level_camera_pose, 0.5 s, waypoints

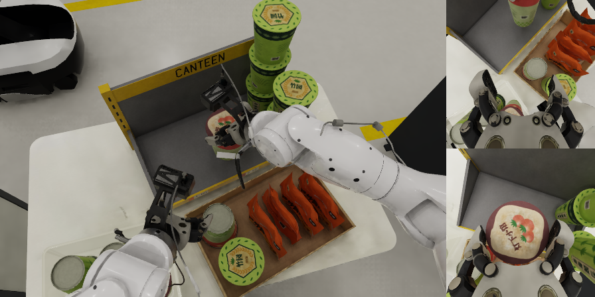R 5 670 406, -48 72 50, 72 0 69, 114. L -76 651 192, 25 70 67, 94 1 -35, 103. Camera 897, 0 89 46, 100 0 0
R501667352452572550572500569114 L481663298525570567594501465103

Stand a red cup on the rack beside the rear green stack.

R500676379466571562588500548074 L495682296521570568596500471104
